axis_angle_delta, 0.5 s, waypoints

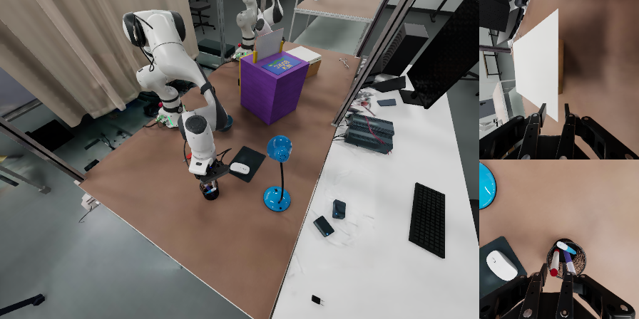R 531 -851 136, 0 1 -100, -48 -88 -1, 31. L 368 379 203, 27 65 -71, -28 -65 -70, 37. Camera 856 -1144 861, -29 51 -81, 87 49 -1

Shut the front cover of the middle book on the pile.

right position: 0.0 0.0 5.5; rotation: -0.47 0.83 0.32 0.6; gripper: 3.6
left position: 1.8 3.0 -3.0; rotation: -0.99 -0.10 -0.05 1.3; gripper: 3.6
